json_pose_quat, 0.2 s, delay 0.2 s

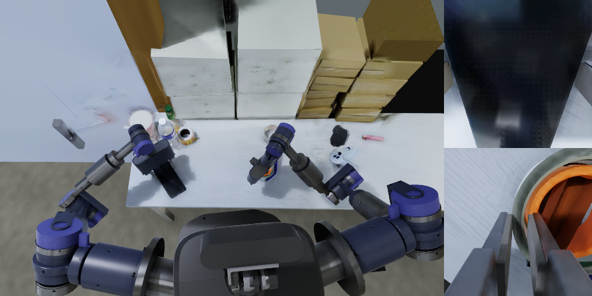R 320 -130 55, 5 6 -100, 66 -75 -1, 10. L 385 285 17, -17 -11 -98, 50 -86 1, 83. Camera -31 39 1206, 39 -2 -92, -9 -100 -2
{"right": {"position": [0.320, -0.130, 0.055], "rotation": [0.020, -0.935, -0.353, -0.036], "gripper": 0.010}, "left": {"position": [0.385, 0.285, 0.017], "rotation": [0.030, 0.961, 0.259, -0.095], "gripper": 0.083}}

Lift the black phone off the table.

{"right": {"gripper": 0.000}, "left": {"position": [0.383, 0.287, 0.036], "rotation": [0.029, 0.961, 0.258, -0.096], "gripper": 0.065}}
